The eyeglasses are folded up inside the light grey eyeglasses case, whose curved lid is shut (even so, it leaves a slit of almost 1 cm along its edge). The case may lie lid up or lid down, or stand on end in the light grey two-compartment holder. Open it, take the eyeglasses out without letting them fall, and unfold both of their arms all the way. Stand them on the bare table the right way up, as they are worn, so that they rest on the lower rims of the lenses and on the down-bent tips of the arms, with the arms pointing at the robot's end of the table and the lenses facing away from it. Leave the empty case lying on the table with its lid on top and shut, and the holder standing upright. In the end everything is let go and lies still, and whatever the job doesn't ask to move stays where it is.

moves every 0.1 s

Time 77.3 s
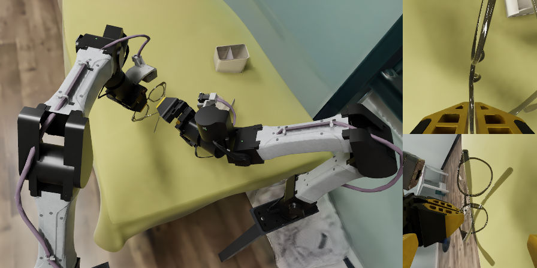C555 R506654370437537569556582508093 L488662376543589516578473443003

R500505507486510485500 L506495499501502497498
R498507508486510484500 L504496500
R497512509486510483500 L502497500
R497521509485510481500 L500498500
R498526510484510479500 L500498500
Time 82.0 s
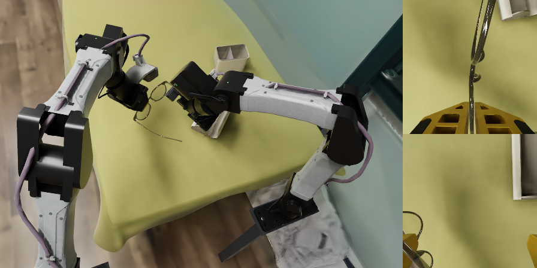C555 R519660382480580557582546465093 L489661375545588516576471442003

R508502490500499497500
R502498477
R497494469
R493491471
R488473469504501504500
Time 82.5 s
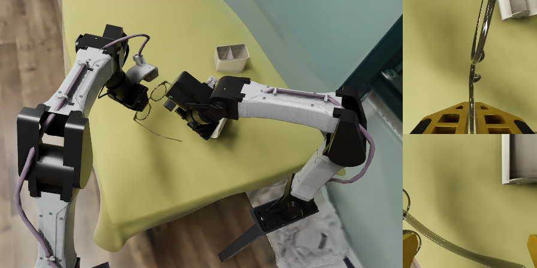C555 R519661374483582554584541465094 L489661375545588516576471442003

R489462462504502503500
R490467471504502504500
R492479488505503506500
R500492499504503503500
R502495500503502501500
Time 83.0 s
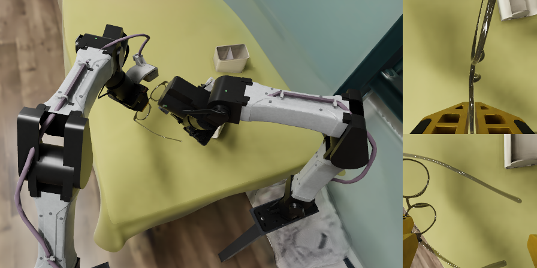C555 R515652365481581555583543464094 L489661375545588516576471442003

R502496499503501500500
R502496499
R501496499
R501497498
R501498499
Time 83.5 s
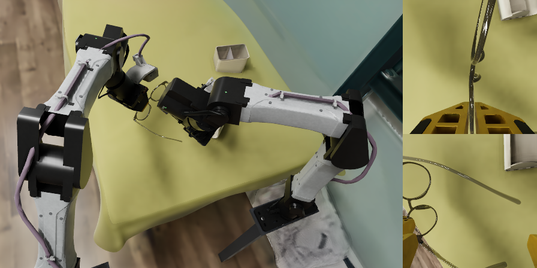C555 R516652365482580557583544465094 L489661375545588516576471442003

R501498499
hold
hold
hold
hold
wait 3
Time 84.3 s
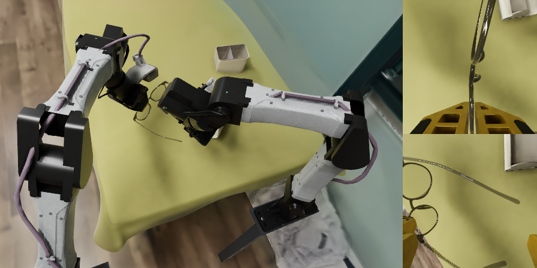C555 R516651365482580558583544465094 L489661375545588516577471442003

hold
hold
hold
R505487499497500497460
R509473498495500494460
R504461499493500497460
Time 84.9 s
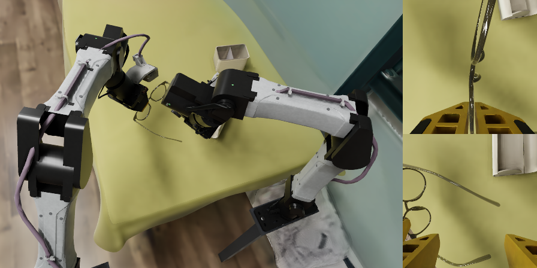C555 R520647364488582556586537464054 L489661375545588516577471442003

R509470507492500498460 L498507499499503504498
R518487513490499495460 L496513496498507508498
R523498517489499493477 L495517497499509511498
R524504519489497494500 L496524497498511512498
R524510520489496496500 L496529496497513513498
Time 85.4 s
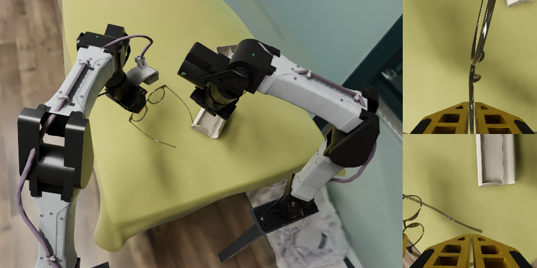C555 R530638369494588547587528459000 L486662373537592513574479436003

R528515520488496496500 L496532496496513513498
R530523518488495496500 L496534496495514513498
R528530517487495496500 L496534496494514513498
R526533516487494495500 L496533497495514513498
R524536515486494496500 L496533497495514512498
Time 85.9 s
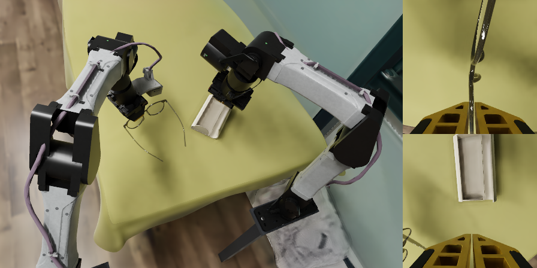C555 R542645379499593536588519456000 L484669371524597505566487426003

R523537514486494498500 L496533497494514512498
R523538513486495499500 L497532497494514512498
R521539512487495500500 L498533498494514512498
R519541511487495501500 L499533498494515512498
R518543510486495501500 L498533499493515512498
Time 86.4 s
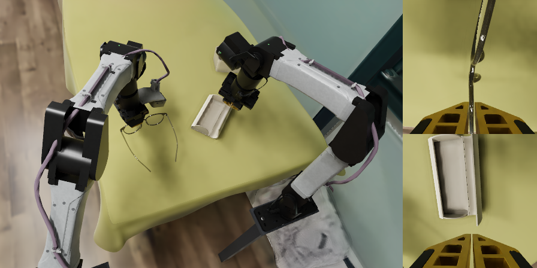C555 R552657386499597525588513455000 L483676369511599497554491416003

R516547508485495501500 L498527499494511509498
R514552507485495501500 L499522499496506506498
R512553504485495501500 L500517499497503504498
R509542501487496501500 L501515499497502503498
R505536499489496502500 L502515499497502502498
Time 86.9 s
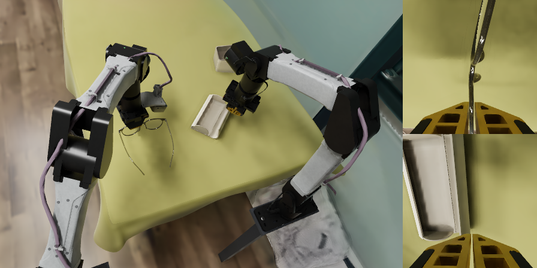C555 R557670390497599515589510456000 L482679369506600495548493413003

R502534498490497503500 L502515499497501502498
R503535497490498503500 L502514499497501501498
R504534496490499502500 L501510499
R504530495490499502500 L500505500
R503527495491499502500
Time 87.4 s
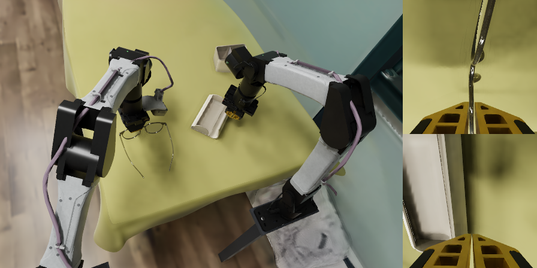C555 R558677391494599511590510457000 L482682369504600492548491413003

R503525496492499502500
R503525496492499502500
R503525496492499501500
R503525495492499501500
R503522494492500501500
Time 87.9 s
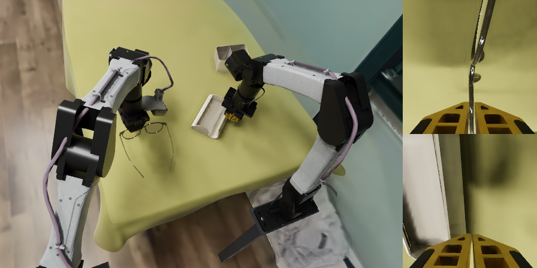C555 R558681392493599508590510458000 L482682369504600492548491413003

R503519494493500501500
R503517495493500501500
R503517495494500501500
R503517495494500501500
R503516495494500501500
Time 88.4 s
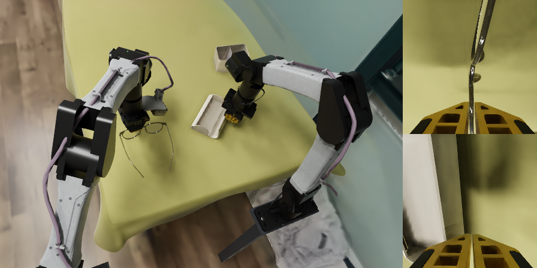C555 R559683391493600506590509457000 L482682369504600492548491413003

R502513495495500500500
R500507497497500501500
R499503499
hold
hold
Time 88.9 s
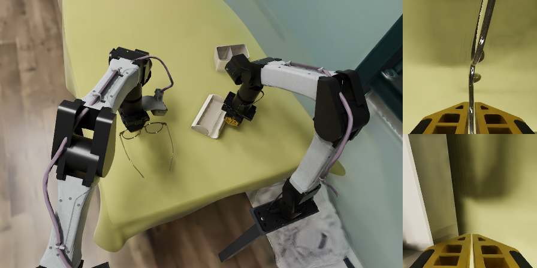C555 R559685390492600503590508457000 L482682369504600492548491413003

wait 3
L500502500
L500504500
L500506499
L500508499
L499510497
L499511495
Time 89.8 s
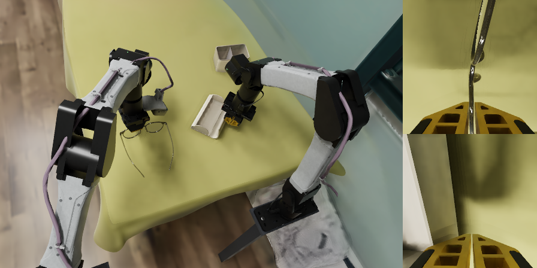C555 R559685390492600503590508457000 L482683370505600493547492412003

L499512495
L499512495
L500500500500500500498
hold
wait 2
R492499505500498500500 L500500500500500500518
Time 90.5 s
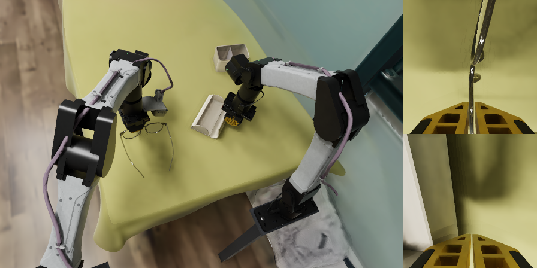C555 R559685390492600502590508457000 L482684370505600493547492412005

R484497510500495499500 L500501500500500500518
R475492515500496500500 L500501500500500500512
R470487517502497500500
R465486517503497501500 L500494500
R463488518504499501500 L499488501
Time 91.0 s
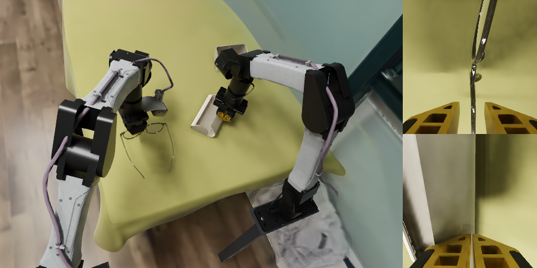C555 R551685395493600500591506460000 L482683370505600493547492412019

R465495517503500501500 L499482503
R468501516 L499479502
R476505512 L498471501506500499500
R482505508 L497465499510500498500
R487502506 L493458493513500497500
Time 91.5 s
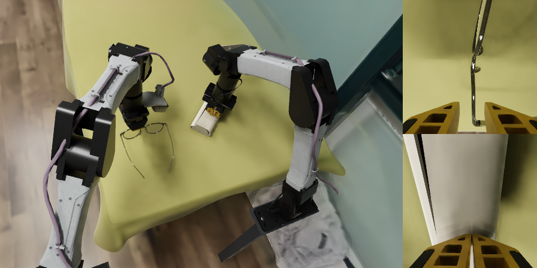C555 R544686398493600500591507459000 L482678370505600496547494412019

R488502505 L491450489515500496500
R488502505 L490450488515500496500
R488502505 L491463491510499497500
R488502505 L491473491507499498500
R488502505 L491479491506499498500
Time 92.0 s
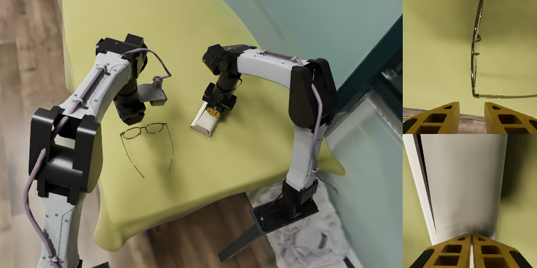C555 R544686398493600500591506459000 L481667368507599509546505411019

R488502505 L491478490507499498500
R488502505 L491474491508498497500
R488502505 L492473492507498497500
R488502505 L493476492506499497500
R488502505 L493479493506499497500
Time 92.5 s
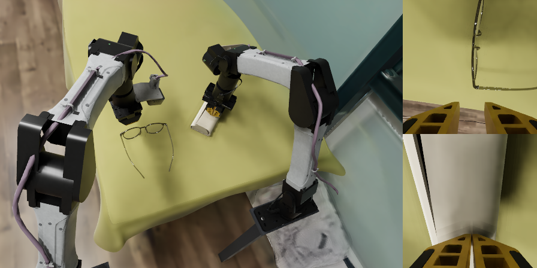C555 R544686398493600500591506459000 L479663366508599515546510412019

R488502505503498500500 L494480492506499497500
R488502505503498500500 L494480493505499497500
R488502505 L496482494504499498500
R488502505 L496484495504499498500
R488502505 L496486495503499498500
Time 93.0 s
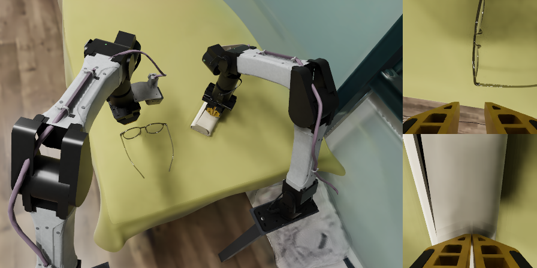C555 R544686398493600500591506459000 L479662366509598517546511412019

R488502505 L496486495503499498500
R488502505 L497486495503499498500
R488502505 L497487496503499498500
R488502505 L499492497
R488502505 L500498498
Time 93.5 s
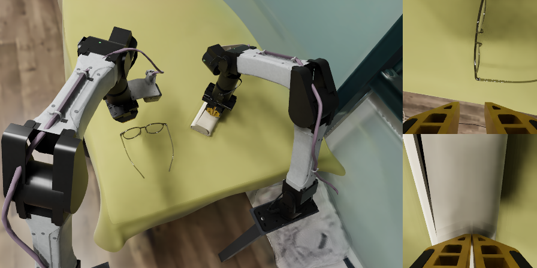C555 R544686398493600500591506459000 L478658365510597521547514413019

R488502505 L500502499
R488502505 L500502500
R488502505
R488502505
R488502505
R488502505
R488502505
R490488506502499501540
R493474508502499501540
R500458514502499501540
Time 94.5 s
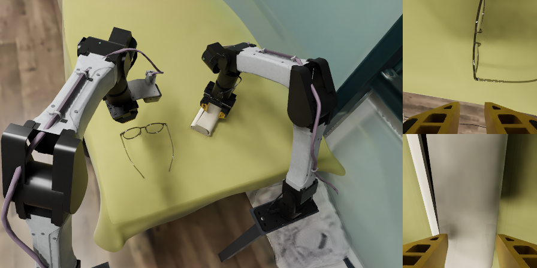C555 R544683398494600499591505459044 L478658364510597520547513413019

R507445521504499502521
R504457520506498503511
R501474516506498503500
R497485507504498502500
R496486505504498502500
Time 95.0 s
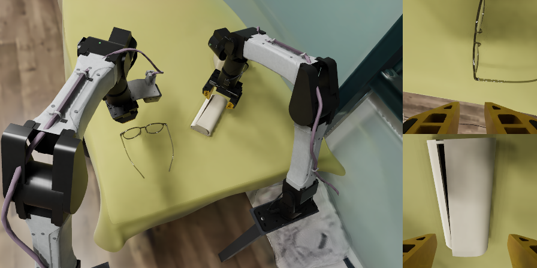C555 R546675402494600500591506459060 L478658364510597520547513413019

R496485505504498502500
R496485505504498502500
R496487505503499502500
R497490503
R498493501
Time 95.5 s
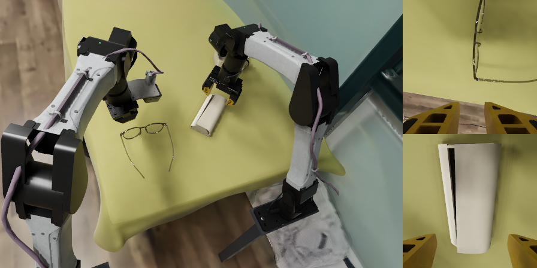C555 R545672404492600502591508460060 L478658364511597520547513413019

R499496500
R500497499
R500497499
R500497499
R500497499
R500498500
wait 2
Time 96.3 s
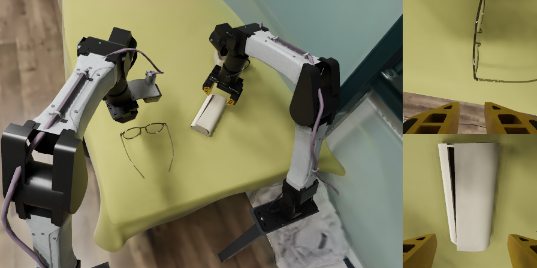C555 R545671403492600502591508460060 L478658364511597520547513413019

hold
hold
hold
hold
hold
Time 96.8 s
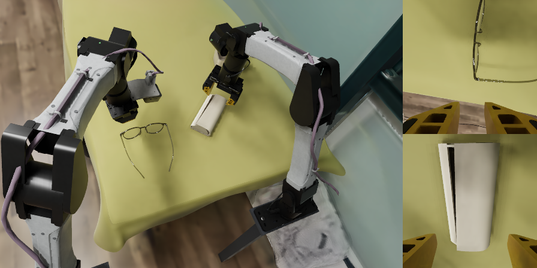C555 R545671403492600502591508460060 L478658364511597520547513413020

hold
hold
hold
hold
hold
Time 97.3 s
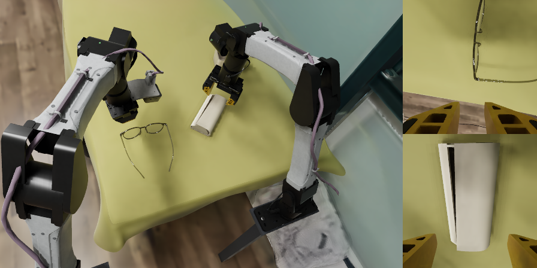C555 R545671403492600502591508460060 L478658364511597520547513413020

hold
hold
hold
hold
hold
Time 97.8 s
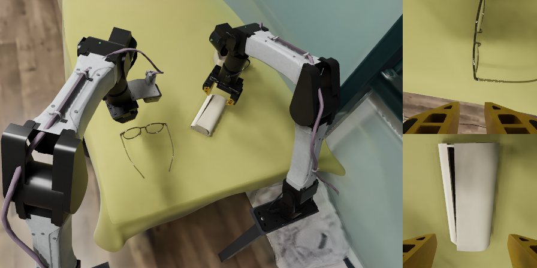C555 R545671403492600502591508460060 L478658364511597520547513413020

done
